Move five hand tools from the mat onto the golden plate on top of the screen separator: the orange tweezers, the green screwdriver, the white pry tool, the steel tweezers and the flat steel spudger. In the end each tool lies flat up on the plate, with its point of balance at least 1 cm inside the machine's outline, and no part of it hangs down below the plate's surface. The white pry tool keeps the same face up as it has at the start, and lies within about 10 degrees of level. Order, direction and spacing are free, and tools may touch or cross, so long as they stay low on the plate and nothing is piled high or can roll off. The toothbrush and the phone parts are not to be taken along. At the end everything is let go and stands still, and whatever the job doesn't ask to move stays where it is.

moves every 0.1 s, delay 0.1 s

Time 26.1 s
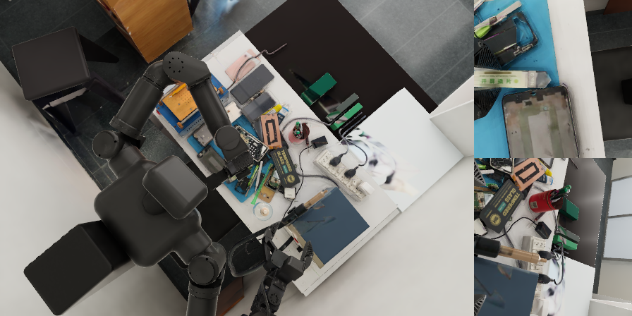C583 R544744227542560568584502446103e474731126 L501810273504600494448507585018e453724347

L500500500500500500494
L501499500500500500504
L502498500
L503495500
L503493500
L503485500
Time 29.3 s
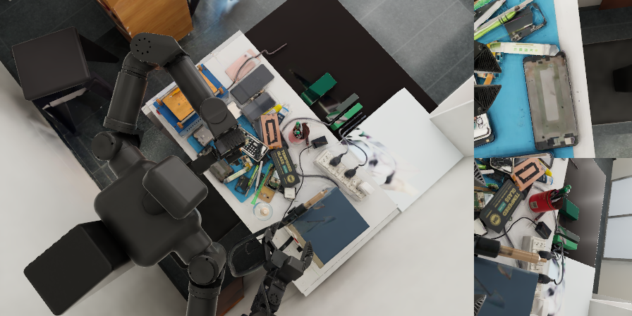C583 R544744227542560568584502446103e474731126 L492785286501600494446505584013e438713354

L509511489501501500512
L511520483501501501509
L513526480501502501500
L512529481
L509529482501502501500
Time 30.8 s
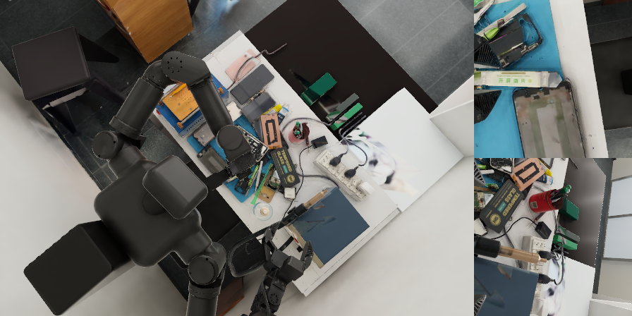C583 R544744227542560568584502446103e474731126 L502805275501600498450503586024e454721345

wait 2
L500502500501500500500
L500504500502500501500
L499505500
L499505500
L499504500
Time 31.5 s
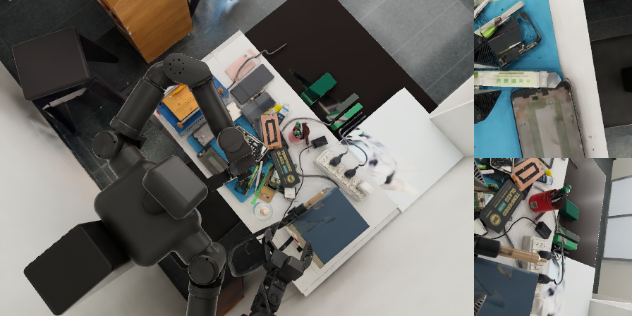C583 R544744227542560568584502446103e474731126 L501806274501600499450501587024e455721345

L500504500
L500504500e501510500
L499505500e501512500
L499505499
L499504500
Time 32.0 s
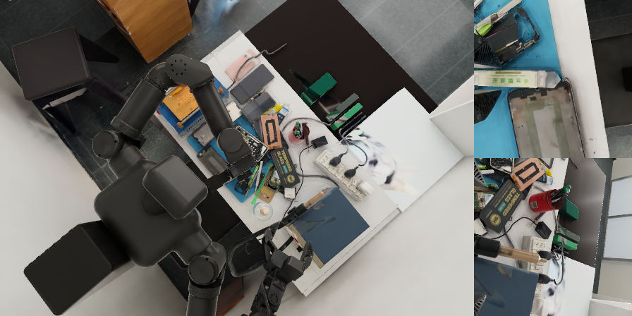C583 R544744227542560568584502446103e474731126 L501809274501600500450501587024e455724345

L500503501
L500502500
L500502500
L500503500e501509500
L500503500e500510500
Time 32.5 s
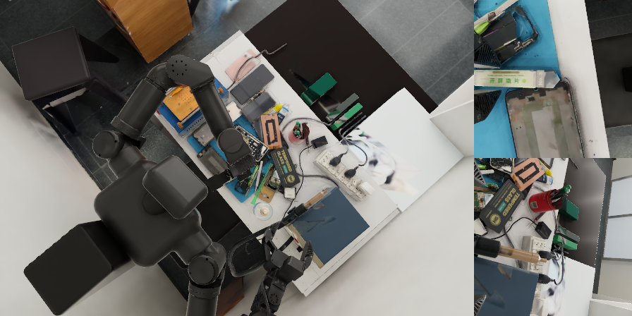C583 R544744227542560568584502446103e474731126 L501810274501600500450501587024e455725345

L500500500
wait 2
L499499501
L499498501
L499498501
L499499500500501500488
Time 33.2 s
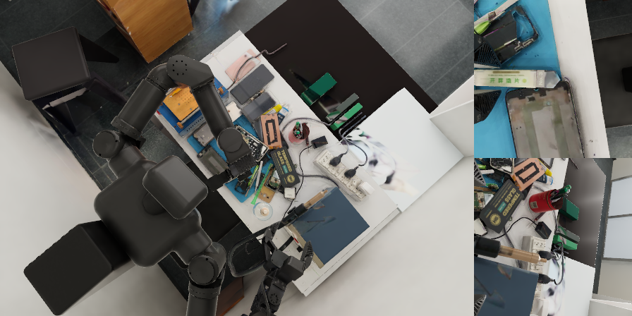C583 R544744227542560568584502446103e474731126 L501810274500600499450501586024e455727345

L500499500500501500488
L500499501501500500491
L500499501501500500494
L500496500500500500494
L500492500500500500494
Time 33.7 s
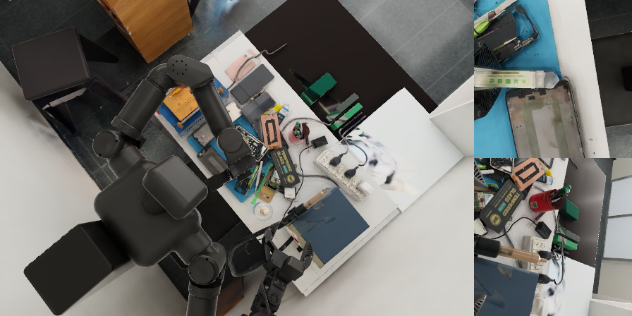C583 R544744227542560568584502446103e474731126 L501810274500600500450500586018e455727345

L500485500500500499505
L501480500
L502486501
L502495501
Le500504501
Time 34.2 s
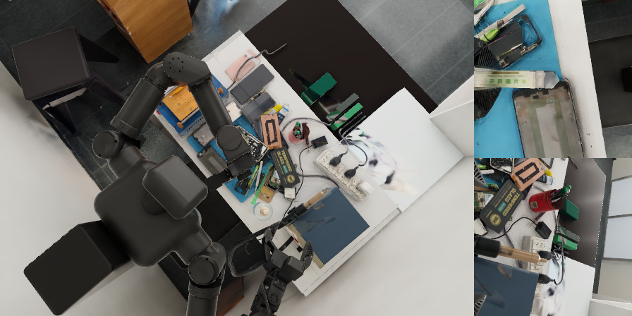C583 R544744227542560568584502446103e474731126 L501804274501600499450501586018e454724346

hold
hold
hold
hold
L498490503
L496480507
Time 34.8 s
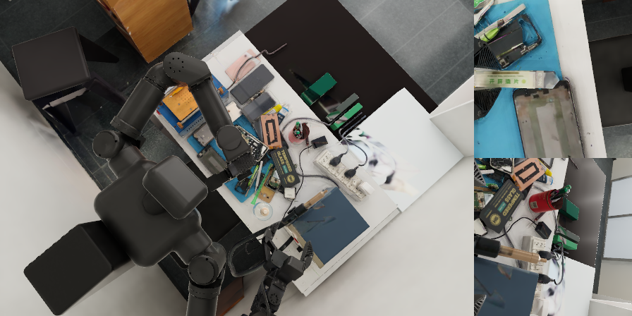C583 R544744227542560568584502446103e474731126 L501803275501600499450501586018e453724346

L492467515
L488460521500498500500
L484460531500497499500
L480463538501497499500e457475520
L475469544501496499500e449477520
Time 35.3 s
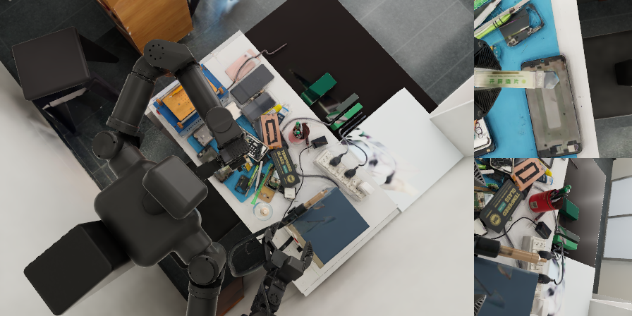C583 R544744227542560568584502446103e474731126 L493787284499600499448501586018e441718353

L474474548501495499500
L471480549500495500500
L471482548500495500500
L471484549500495500500e442494507
L472486550500495499500e443495502
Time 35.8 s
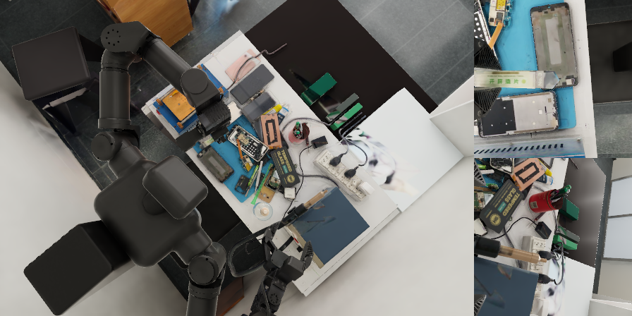C583 R544744227542560568584502446103e474731126 L478776307498600499443500582018e414714361

L474488554501495499500
L473491553500495500500
L474495551499494500500
L475498551500494500500e464506494
L478504545500495500500e472503494
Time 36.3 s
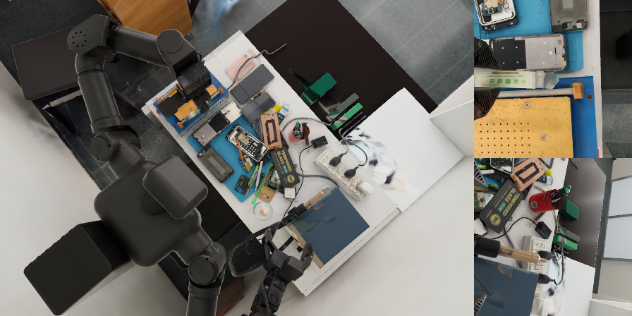C583 R544744227542560568584502446103e474731126 L464771334498600498438500578018e391717362

L481505541500495500500
L485511531500496501500
L489517523
L493518512
L497516504
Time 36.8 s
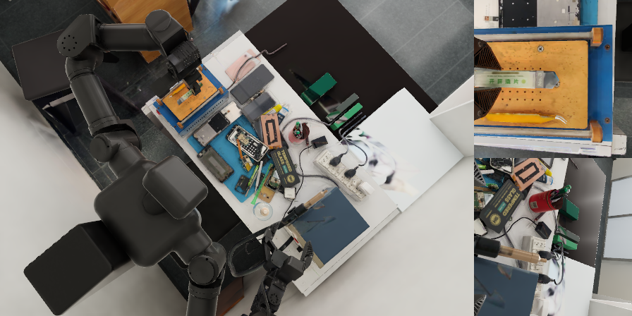C583 R544744227542560568584502446103e474731126 L457777350497600499434499575018e382720360

L499509501e498496499
L499504500e499495499
L500498503
hold
hold
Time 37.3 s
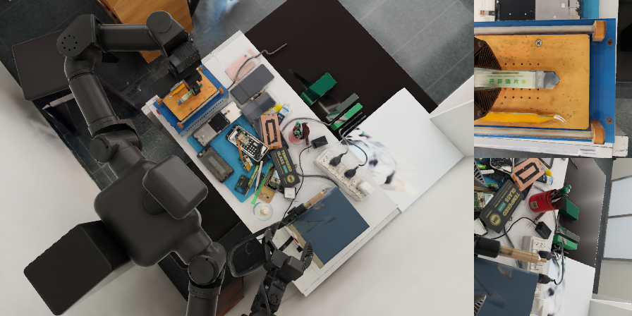C583 R544744227542560568584502446103e474731126 L456780350497600498433500575018e381720360

hold
L500502501
L500504500
L501506499
L500505499
L500504499
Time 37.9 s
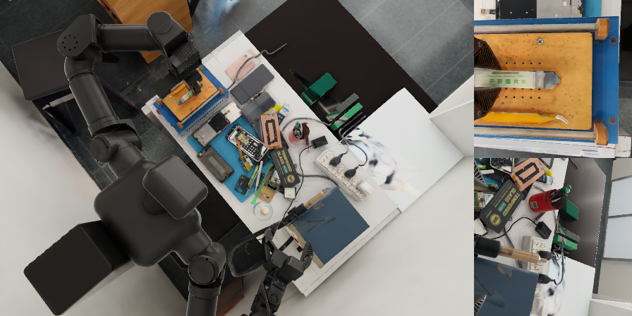C583 R544744227542560568584502446103e474731126 L456781351497600498433499575018e381720360

L500505499
L500506499e500494499
L500505499e500492499
L500500501
L501500501
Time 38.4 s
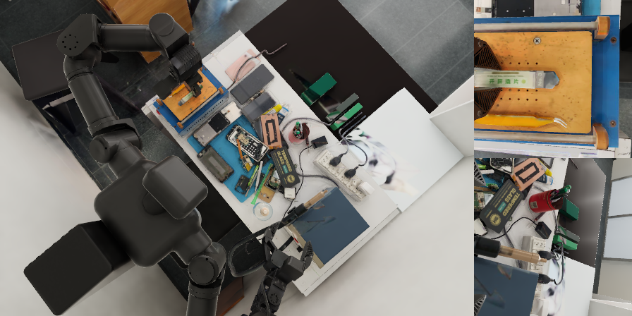C583 R544744227542560568584502446103e474731126 L456783350497600498433499575018e382719360

L500502500
L500503500
L500503499
L500500500
hold
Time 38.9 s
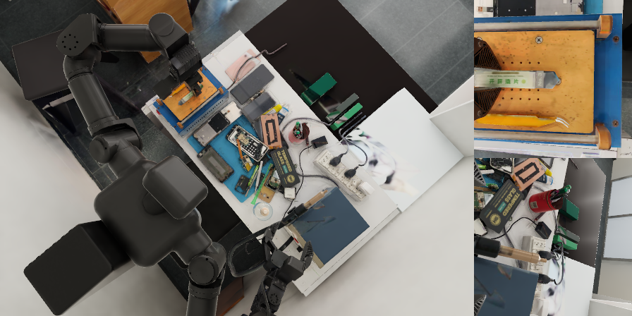C583 R544744227542560568584502446103e474731126 L457784351497600498433499575018e382718360

hold
hold
hold
L500501500500500500514
L500501500500500500508
hold
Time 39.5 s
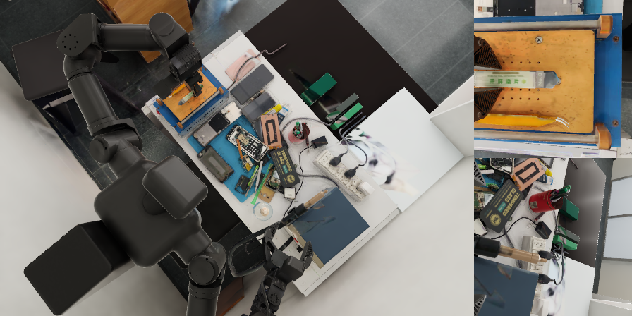C583 R544744227542560568584502446103e474731126 L457784351497600498433499575023e382718360

hold
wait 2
L501490498
L503480496
L512473486501498499500
L518472476501496499500
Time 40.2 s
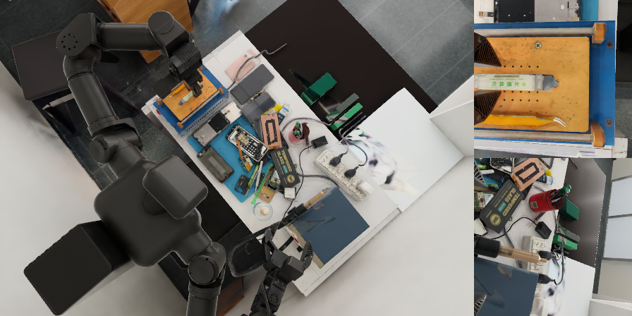C583 R544744227542560568584502446103e474731126 L457779349497600497433500574026e383716360

L524480465501495500492
L529488459501493500492e526467497
L530495455500493501494e531464495
L530498457501493501500
L531503456501494501500
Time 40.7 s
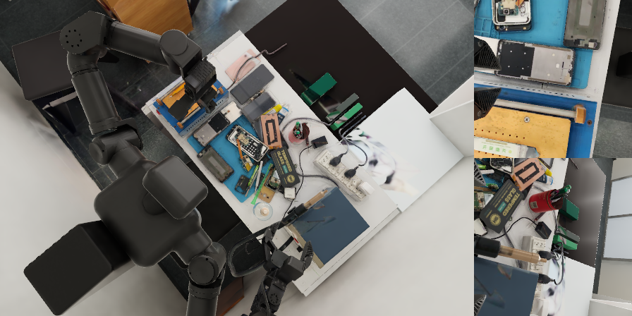C583 R544744227542560568584502446103e474731126 L471772329497600495423501564019e395704358

L531505456501494501500
L532508457500493501500
L532510458500494501500
L533512458500494501500
L534513458500493501500
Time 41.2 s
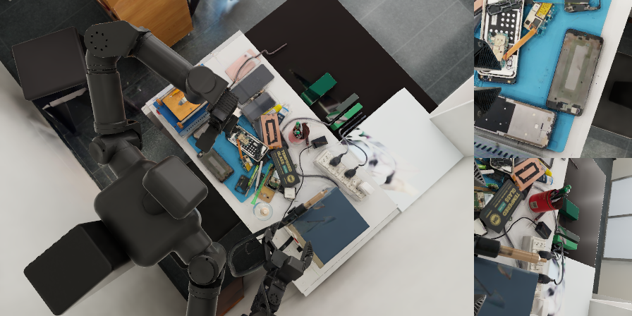C583 R544744227542560568584502446103e474731126 L489776306497600494414501552018e418693352

L534513459500493501500
L534513458500493501500
L534515458499493501500
L534517458499493501500
L530524463499493501500
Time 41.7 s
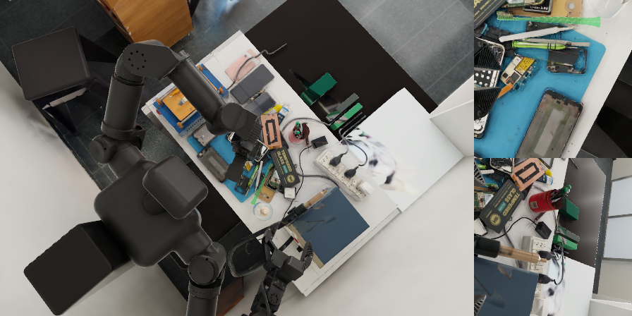C583 R544744227542560568584502446103e474731126 L507782285498600492408501538018e443691340

L527530466500493501500e543527479
L520533474499492502500e536532486
L513535476497493502500
L508531485499494502500
L504528490500496502500
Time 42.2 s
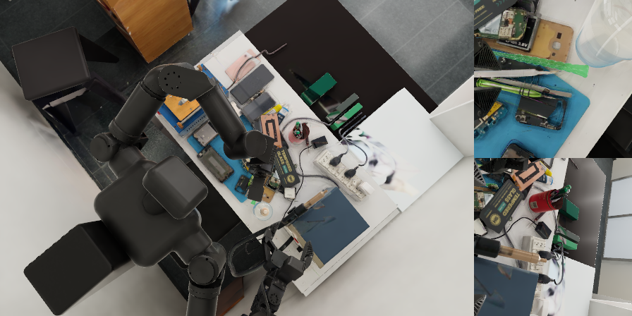C583 R544744227542560568584502446103e474731126 L519797272498599490403501525018e460702331

L503521495e509525501
L501516498e506524505
L498509496
L499503499
hold
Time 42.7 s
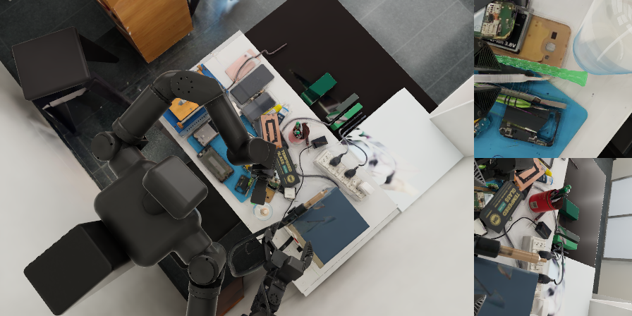C583 R544744227542560568584502446103e474731126 L520805270497599490403499523018e465711330

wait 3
L500502500
L500504499
L499505498
L499506499e501513504
L499506499e500515505
L497504497
